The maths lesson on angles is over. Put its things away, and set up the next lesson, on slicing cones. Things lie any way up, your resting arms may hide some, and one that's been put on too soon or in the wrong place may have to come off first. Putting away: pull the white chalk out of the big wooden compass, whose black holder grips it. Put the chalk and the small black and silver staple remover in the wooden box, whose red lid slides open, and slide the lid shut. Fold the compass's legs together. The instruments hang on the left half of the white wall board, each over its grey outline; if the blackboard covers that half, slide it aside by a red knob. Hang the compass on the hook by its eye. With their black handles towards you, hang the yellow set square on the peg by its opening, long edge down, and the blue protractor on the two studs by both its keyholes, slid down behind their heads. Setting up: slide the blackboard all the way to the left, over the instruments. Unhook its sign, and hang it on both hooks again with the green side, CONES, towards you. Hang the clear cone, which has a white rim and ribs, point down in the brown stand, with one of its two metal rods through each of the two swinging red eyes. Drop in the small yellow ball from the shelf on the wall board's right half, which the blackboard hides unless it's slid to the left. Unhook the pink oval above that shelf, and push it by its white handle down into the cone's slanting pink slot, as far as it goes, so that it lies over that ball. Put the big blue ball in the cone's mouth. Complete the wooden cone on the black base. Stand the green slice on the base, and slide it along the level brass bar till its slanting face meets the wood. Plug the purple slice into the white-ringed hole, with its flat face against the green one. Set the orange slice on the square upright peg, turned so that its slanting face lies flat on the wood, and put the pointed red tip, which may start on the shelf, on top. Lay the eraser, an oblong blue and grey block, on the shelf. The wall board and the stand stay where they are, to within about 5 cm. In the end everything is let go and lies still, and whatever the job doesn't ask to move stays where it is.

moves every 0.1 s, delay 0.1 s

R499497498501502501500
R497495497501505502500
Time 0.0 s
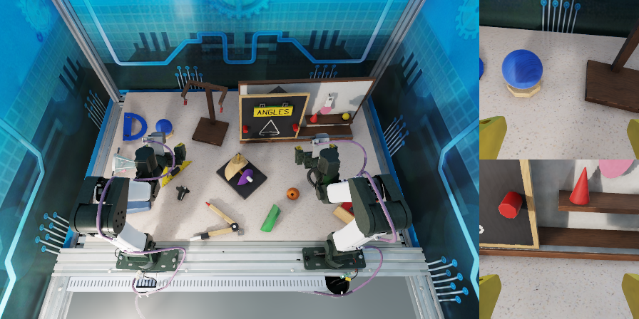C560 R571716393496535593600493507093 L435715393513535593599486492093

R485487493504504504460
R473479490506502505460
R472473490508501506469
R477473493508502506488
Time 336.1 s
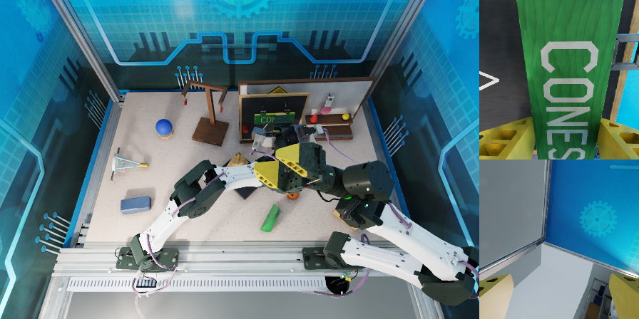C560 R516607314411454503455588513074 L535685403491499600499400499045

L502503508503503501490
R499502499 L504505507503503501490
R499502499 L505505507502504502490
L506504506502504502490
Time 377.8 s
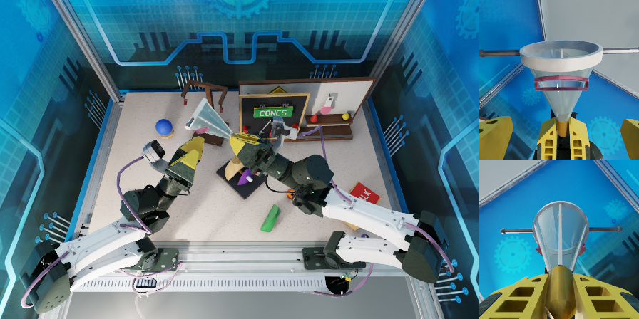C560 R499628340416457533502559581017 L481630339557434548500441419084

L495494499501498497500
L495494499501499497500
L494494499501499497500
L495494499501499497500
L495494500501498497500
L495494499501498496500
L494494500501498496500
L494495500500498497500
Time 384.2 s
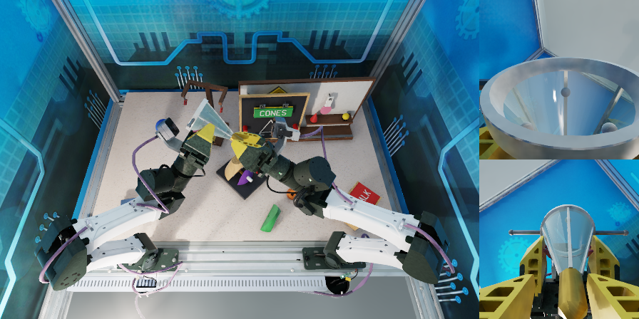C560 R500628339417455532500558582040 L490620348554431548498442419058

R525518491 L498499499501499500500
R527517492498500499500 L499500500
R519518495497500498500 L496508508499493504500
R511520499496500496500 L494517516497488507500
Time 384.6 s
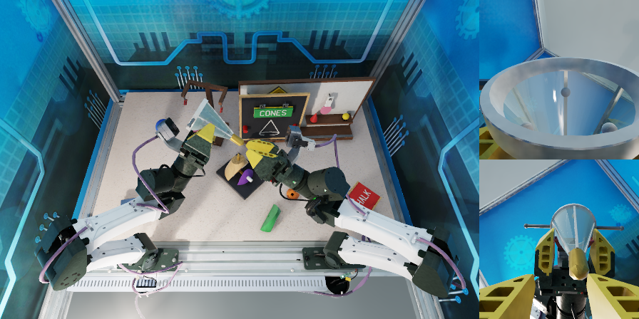C560 R509630334418452531499555583040 L490620348554431548498442419058

R503517503495500496500 L490524522498481512500
R500516505495500495500 L486528525499477515500
R498516506495500495500 L482538529500473518500
R497516506495500495500 L480543529501471521500
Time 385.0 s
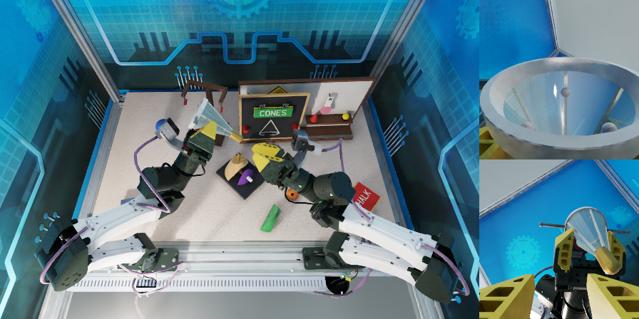C560 R512630333418451530498555584040 L489626354553438557514440421058

R497516506495500495500 L479548530501470523500
R497516506495500495500 L480551531501470524500
R497516506495500495500 L481556533501470526500
R497516506495500495500 L481561535500471528500
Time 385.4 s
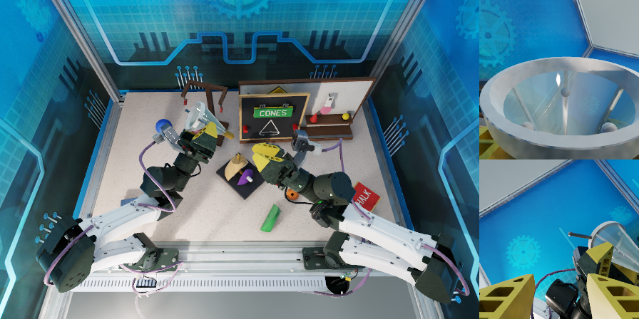C560 R512630333418451531499555584040 L484640363548450572546445431058

R497514506495500495500 L479560534500472528500
R497511505496500496500 L476554531501472528500
R498507503497499497500 L475550529502474527500
R498505502498499498500 L474548528503475528500
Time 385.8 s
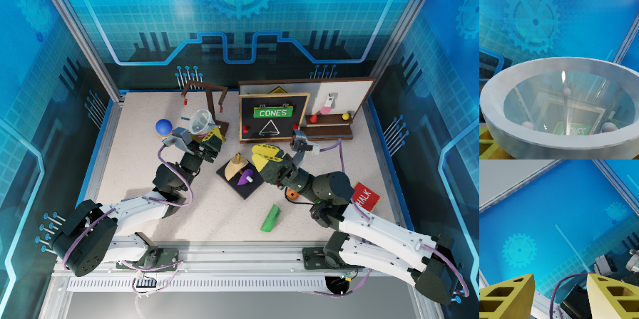C560 R512633334417454532500557582040 L481662376540471587577459450058

R498505502 L474548528503476528500
R498504501 L474547528502477528500
R498504501 L475548526502479527500
R498504501 L475547526502480527500
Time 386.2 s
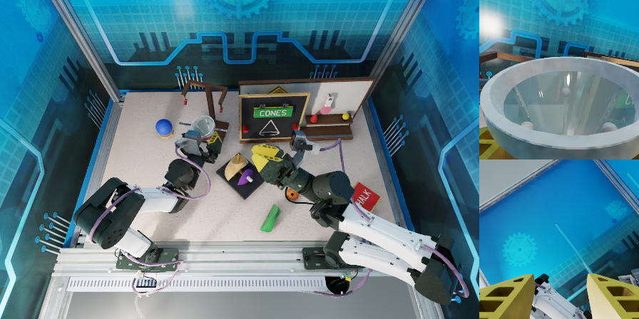C560 R512633334417455532500557582040 L476681385530487594593480468058

R498504501 L479542524502484523500
R499504501 L483534523502487520500
R499504502 L488514523505490513500
R498504501 L491502524507493508500
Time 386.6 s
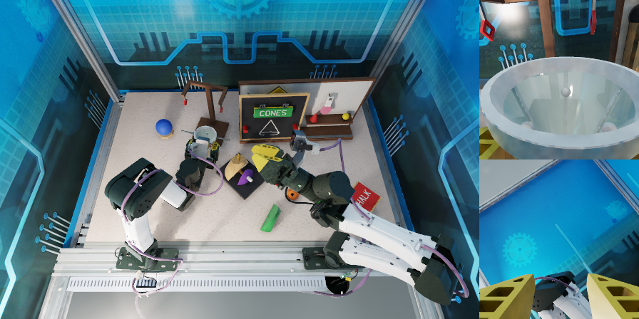C560 R512633334417455532500557582040 L471707393517507598598509483058

R498504501 L493489522509495503500
R498504501 L494483519510496500500
R498504502 L494480512509497499500
R498504502 L495481507509497498500
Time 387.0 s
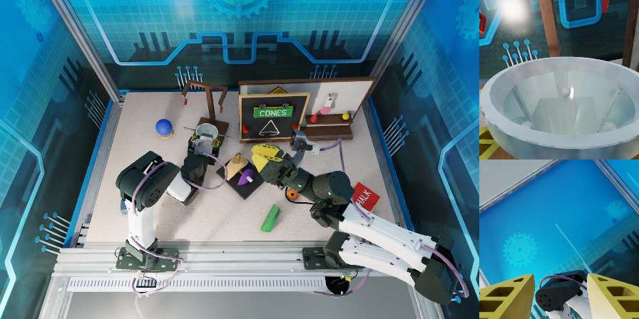C560 R512633334417455532500557582040 L471710399513507599598514486058

R498504501 L494483503508498499500
R498504501 L493484503507498499500
R498504502 L494484503507498499500
R498504501 L494484503507498498500
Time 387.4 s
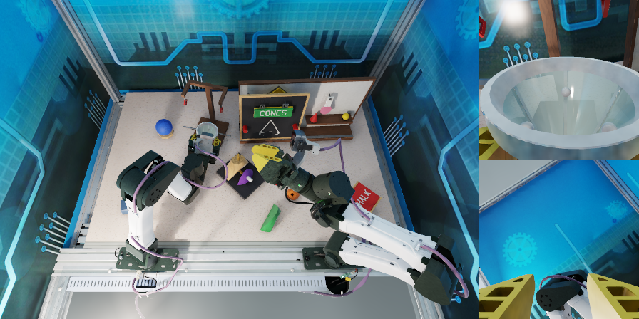C560 R512633334417455532500557582040 L471710399513506599598515487058

R498504501 L494484503507498498500
R498504501 L494484503507498498500
R498504502 L494484503507498498500
R498504502 L494484503507498498500
R499504501 L494485502507498498500
R499504501 L496488502505498499500
R499504501 L498492501504499499500
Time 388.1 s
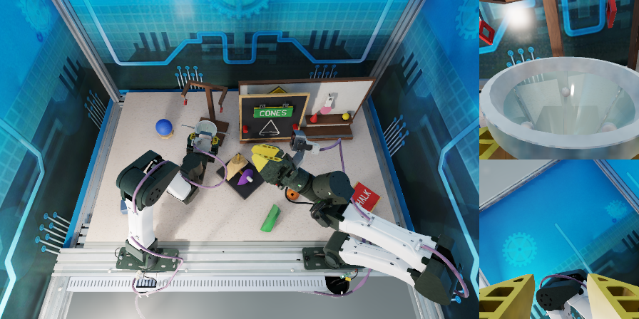C560 R512633334417455532500557582040 L470708400512503599598514488058

R499503501 L499495500
R499503501 L499496500
R499502501 L499498500
R499502501
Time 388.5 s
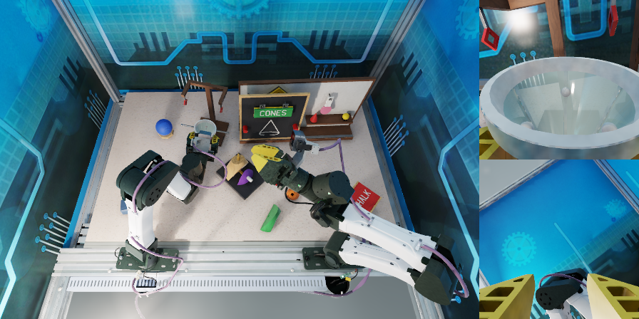C560 R511634334416455532500558582040 L470706400511500599598514489058

R499502501
hold
hold
R499502501
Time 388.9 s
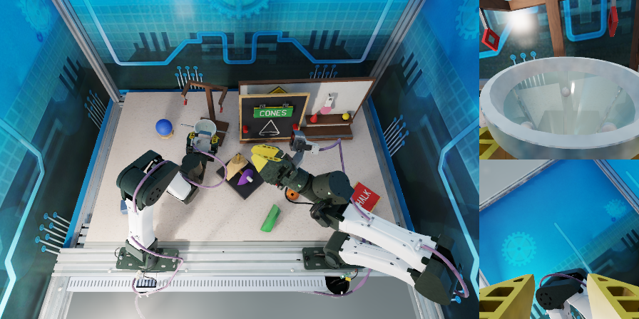C560 R511634334416455532500558582040 L470706400511500599598514489058

hold
hold
hold
hold
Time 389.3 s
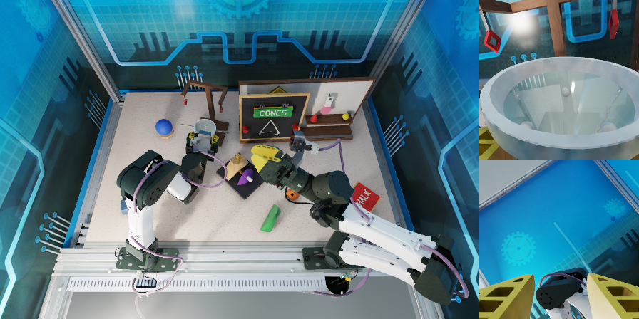C560 R511634335416456532500558581040 L470706400511499599598514489058

hold
L504503505499503502500
L509504510498507503500
L512503520498509504500
L515504526498511505500
L516506529497512505500
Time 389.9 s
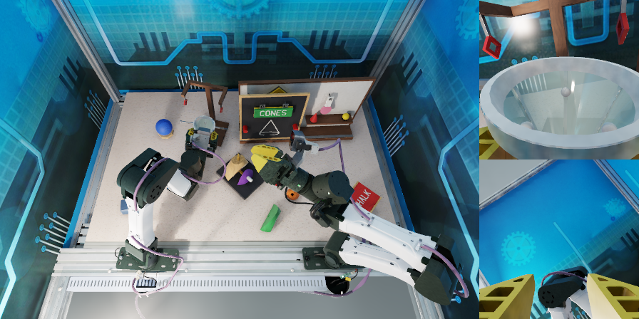C560 R511634335416456532500558581040 L469704405511497599598515489058

L516510526496512506500
L515511518495511505500
L515510514495510504500
L513509512496509504500
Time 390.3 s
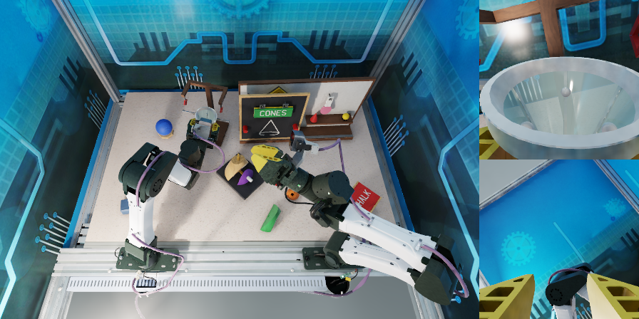C560 R511634335416456532500558581040 L470703413516496599597517485058

L511507513496508503500
L509507510496507503500
L509506508496506502500
L509506507497506502500
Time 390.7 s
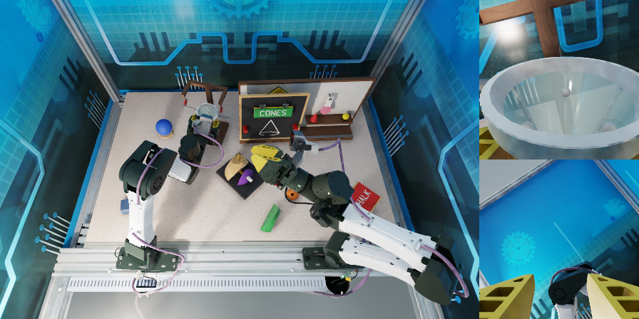C560 R511634335416456532500558581040 L471703417520497598596519481058

L509506507497505502500
L507505506497505502500
L506503506497504502500
L507503505497504501500
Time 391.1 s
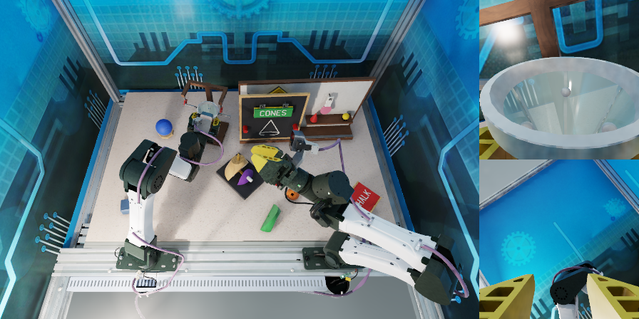C560 R511634335416456532500558581040 L471703419521497598596519480058

L507504503497504501500
L508505501497504501500
L507506500497504501500
L507506500497504501500
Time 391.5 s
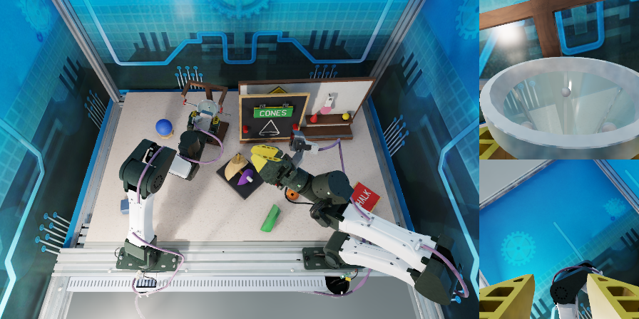C560 R511634335416456532501558581040 L471702420520497598596519481058

L507506500497504501500
L507506500497504501500
L507506500497504501500
L507505500497504501500
L505504500498503501500
L503502500
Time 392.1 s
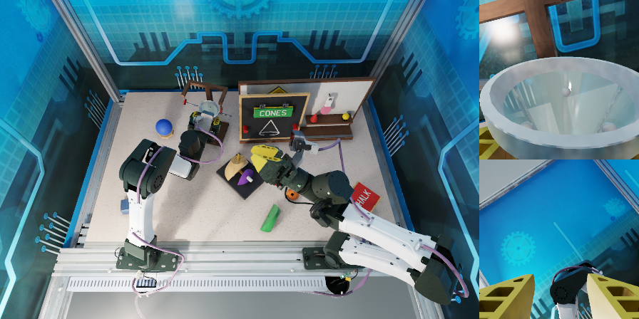C560 R511634335416456532501558581040 L472703420523498597596519478058

L502500500
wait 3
L499499502
L498499502
L495499503
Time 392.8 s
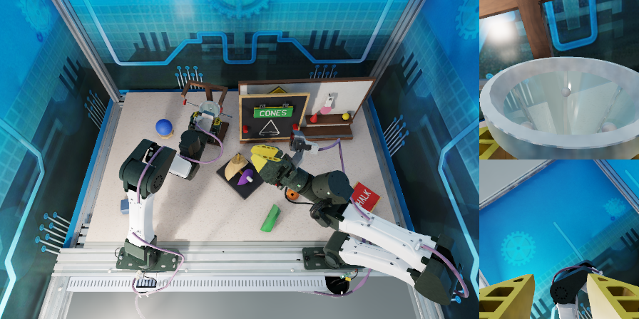C560 R511634335416456532501558581040 L472704420524500597595520476058

L494500503
L493500503
L494500503
L494500502500500500500
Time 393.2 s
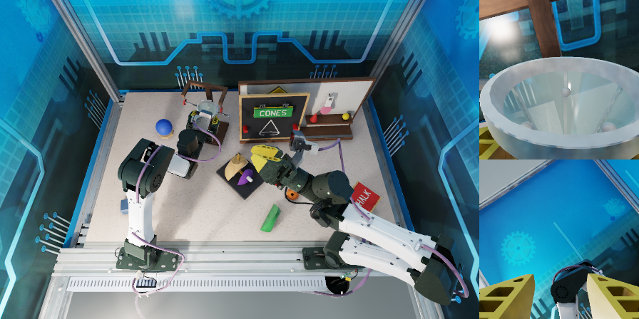C560 R511634335416456532501558581040 L470704421524500597595520477058

L494500502
L495500502500499500500
L495500502
L497500501
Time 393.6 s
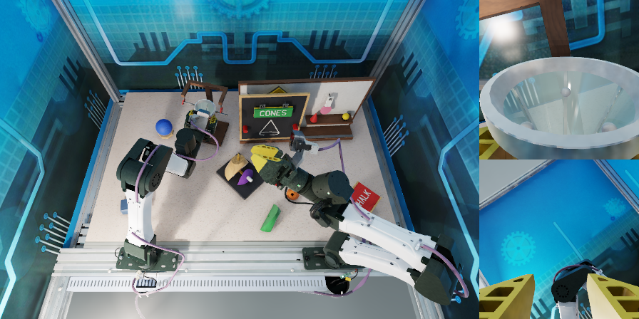C560 R511634335416456532501558581040 L468704422523500597595520477058

L497500501
hold
hold
hold
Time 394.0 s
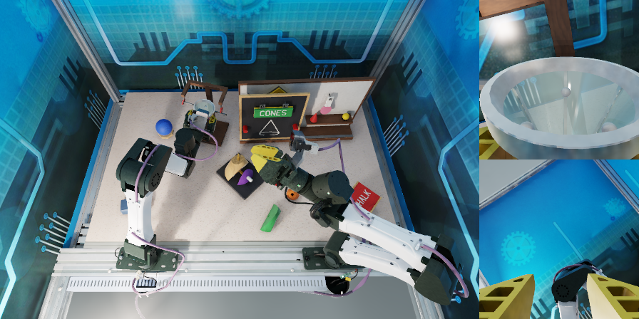C560 R511634335416456532501558581040 L467704422523500597596520478058

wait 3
L499500500499502500500
L495499501
L491498502
L488495502
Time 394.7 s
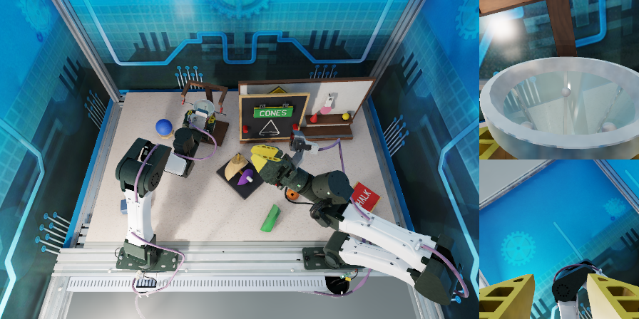C560 R511634335416456532501558581040 L466704423524500597595520477058

L487494501
L491495500
L491496500499501498500
L490496500498500497500
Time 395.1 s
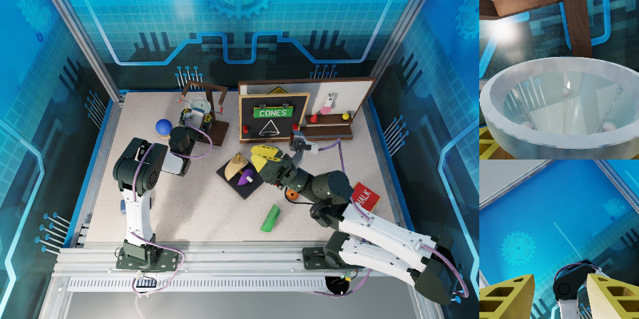C560 R511634335416456532501558581040 L463703424524499597595521476058

L491497499498500497500
L493498499497500496500
L494498498496499495500
L495498498496499495500
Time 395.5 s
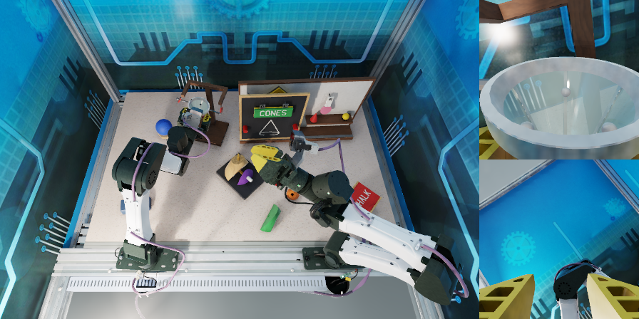C560 R511634335416456532501558581040 L462703424526498597595521475058

L495498498496499494500
L495497498495499493500
L495497498495499492500
L495497498495498492500
L495498498495498492500
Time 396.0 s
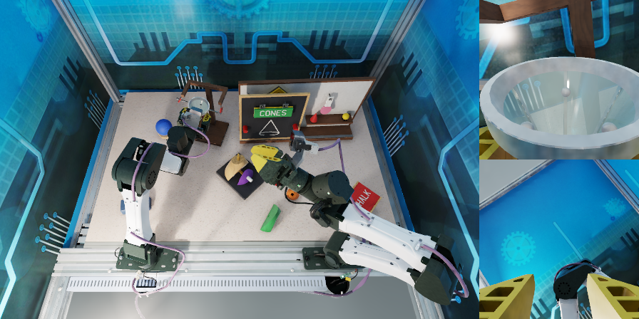C560 R511634335416456532501558581040 L463702424526498596595519475058

L495497498495498491500
L496497498494498491500
L496497498494498490500
L497497498494498490500
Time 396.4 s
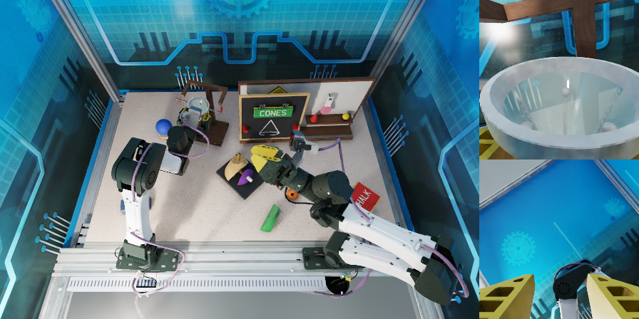C560 R511634335416456532501558581040 L463702424526497596595515474058

L498497498494498490500
L499496497494498490500
L500496497494498490500
L501496497494499491500
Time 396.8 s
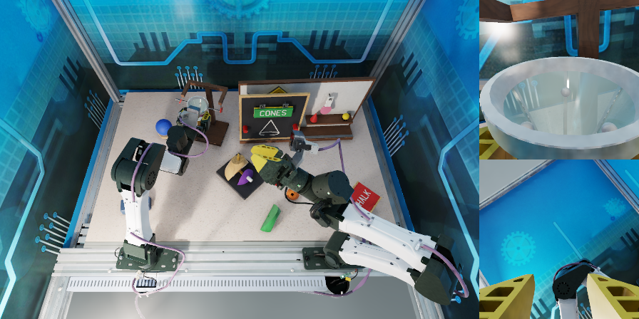C560 R511634335416456532501558581040 L463701424526497596596509474058

L501497497494499492500
L501497497495499493500
L501498497495499494500
L501498497495498495500
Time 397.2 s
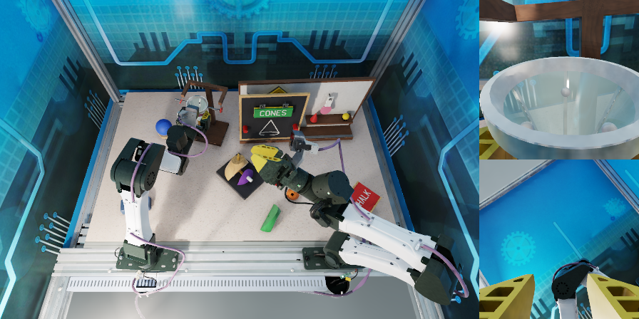C560 R511634335416456532501558581040 L463700424526497596596505474058

L501498497495498496500
L500499497496498496500
L499499497496498496500
L499498497496498496500
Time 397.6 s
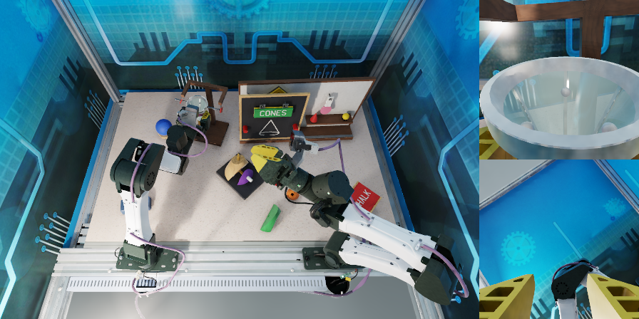C560 R511634335416456532501558581040 L463700424526497596596505474058

L500498497496498496500
L500499497496498496500
L500498497496498496500
L499498497496498496500
L499498497496498496500
L499498497496498496500
L500499497496498496500
L500499497496498496500
L498499498496498497500
L498499498497498498500
L498499498497498498500
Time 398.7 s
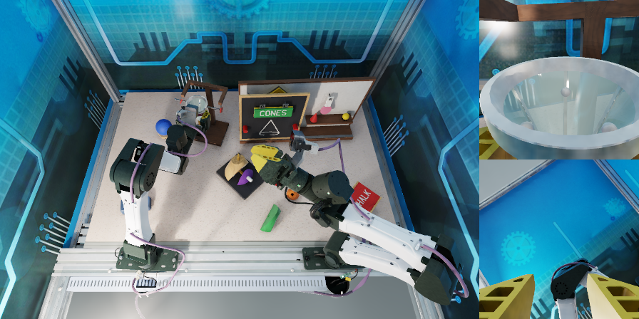C560 R511634335416456532501558581040 L463700424526498596596503474058

L499500498497498498500
L499500498497498498500
L499499498497498498500
L498499498497498498500
L499500498497498498500
L499499498498498498500
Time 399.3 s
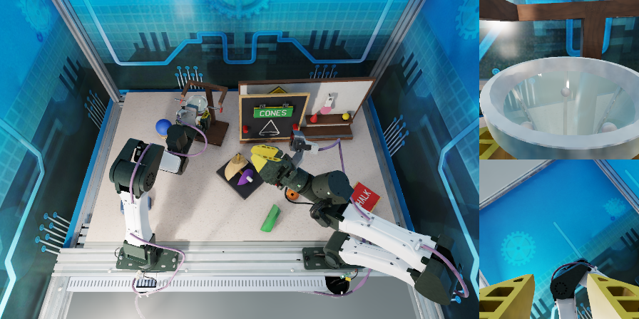C560 R511634335416456532501558581040 L463700424526498596596503474058

L499500498498498498500
L498499498498498498500
L498499498498498498500
L499499498498498498500
L499499498498498498500
L499500498498498498500
L498499498498498498500
L499499498498498498500
L499499498498498498500
L499500498498498498500
L498499498498498498500
L498499498498498498500
L499499498498498498500
L499499498498498498500
L499499498498498498500
L499499498498498498500
L498499498498498498500
L498500498498498498500
L499500498
L499500498
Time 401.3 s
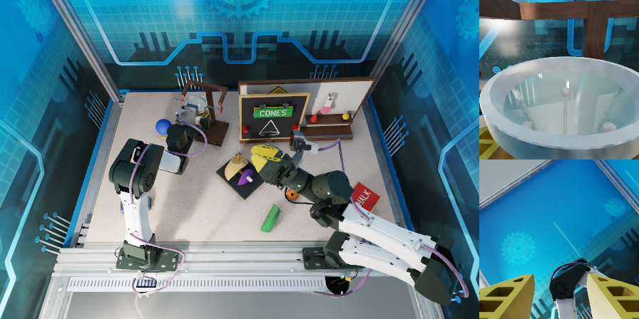C560 R511634335416456532501558581040 L462700424526499597597501474058

L499499498
L499499498
L500500498
L500500497
L501500497
L503499497
L504499496
L505499496
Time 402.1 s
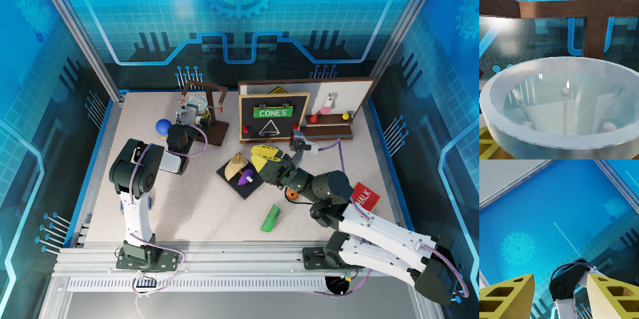C560 R511634335416456532501558581040 L463700424525499597597501475058

L506498496
L506497496
L507497495
L507497495
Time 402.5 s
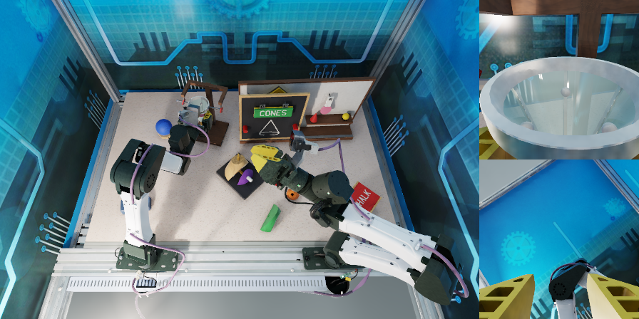C560 R511634335416456532501558581040 L464701423525500597597500475058

L508496495
L508496495
L508495496
L507495496
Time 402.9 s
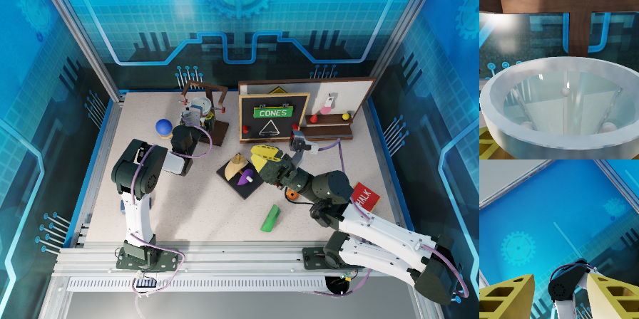C560 R511634335416456532501558581040 L466701422525500597597500475058

L507495496
L506495496
L506495497
L505495497
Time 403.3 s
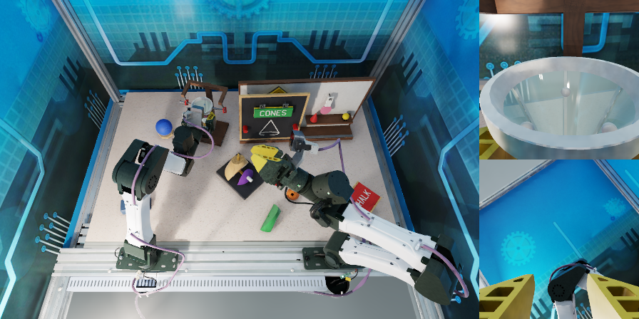C560 R511634335416456532501558581040 L468701422524500597597500476058

L504495497
L503496497
L503496497
L503496498
L503496497
L503496497
L503496497
L503496497
L503496498
L503496498
L501496498
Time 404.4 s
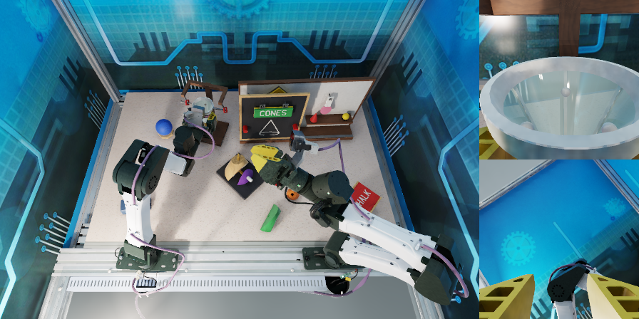C560 R511634335416456532501558581040 L468701422525500597597500475058

L500496499
L500497499
L500497499
L500497499
L500497499
L500497499
L500497499
L500497499
L500497499
L500497499
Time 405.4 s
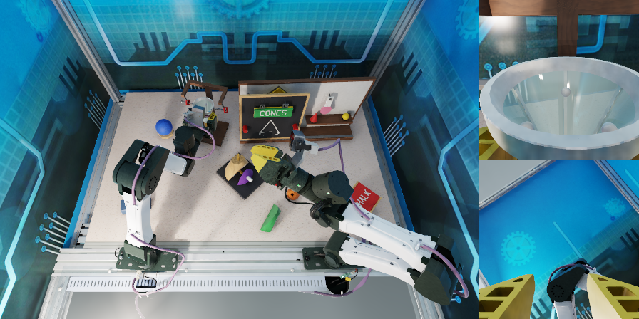C560 R511634335416456532501558581040 L469701422525500597597500475058

L500498499
L500498499
L499498499
L499498499
L499498499
L499498500
L499498500
L499498500500499500500
L499498501
L499498501
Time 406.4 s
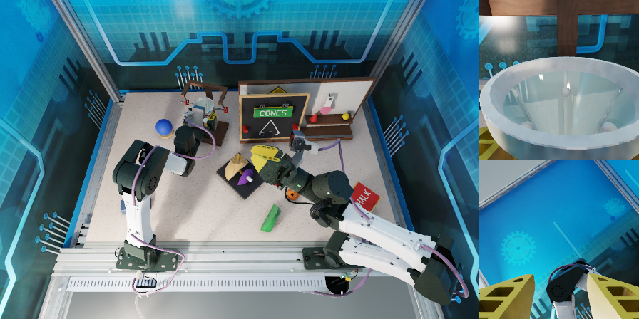C560 R511634335416456532501558581040 L469701422524501597597500476058

L500497502501499500500
L501497502
L501497502
L501497502
L500498502
L500498502
L500498502
L500498502
L500498502
L500498502
L500498502
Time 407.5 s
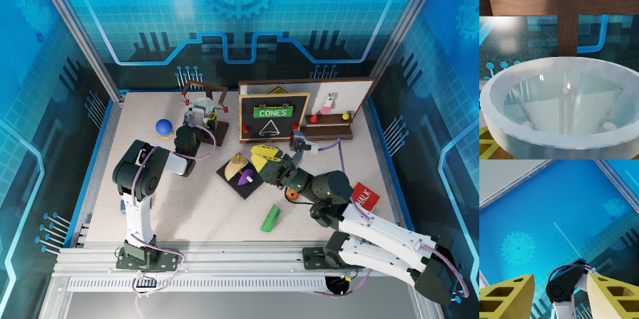C560 R511634335416456532501558581040 L469701422523501597597500477058

L500498502
L501498502
L501498502
L501498502
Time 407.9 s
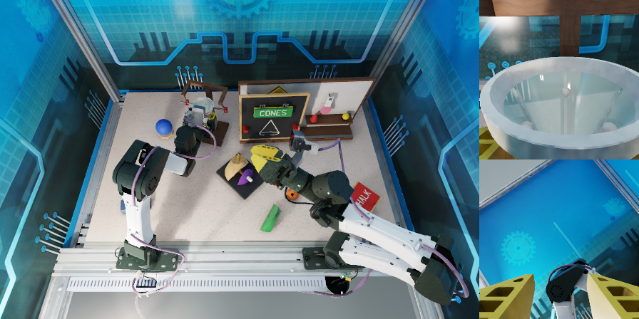C560 R511634335416456532501558581040 L468700422522501598598500478058

L501498502
L501498502
L501499501
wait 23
L501502500
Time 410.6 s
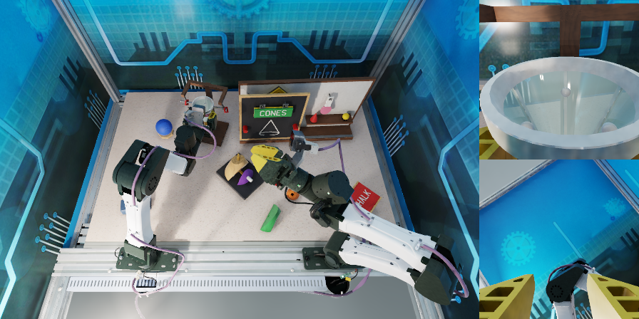C560 R511634335416456532501558581040 L468700422522500598598500478058

hold
L501500500
L501500499500501500500
hold
L500500499500502500500
L500500499500503500500
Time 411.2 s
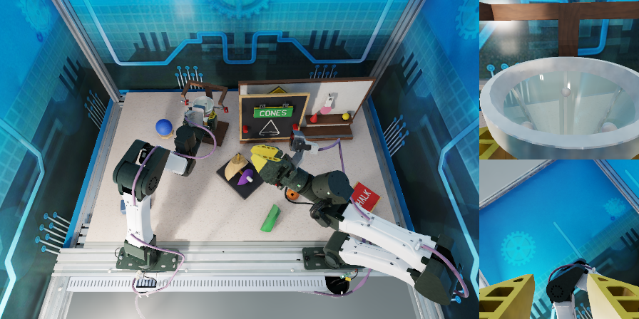C560 R511634335416456532501558581040 L469700422523500597597500477058

L500500498
L500501498
L498501498500502500500
L496501498
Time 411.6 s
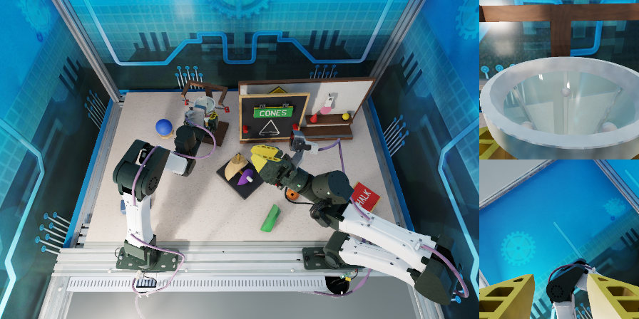C560 R511634335416456532501558581040 L470700422526499597597500474058

L496501498
L496502498
L496502498
L496501498
L496501498
L496501498
L496501498
L496501498
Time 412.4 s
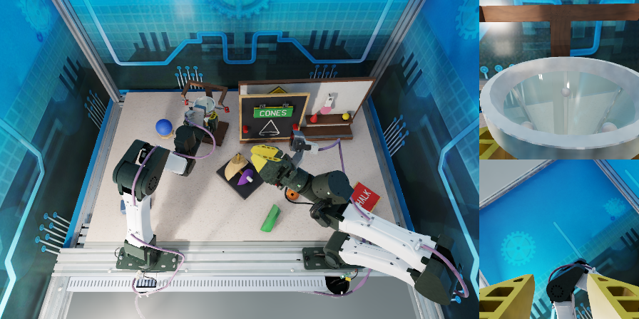C560 R511634335416456532501558581040 L470700422526499596596500474058

L497501498
L498501497
L499501497
L498501498
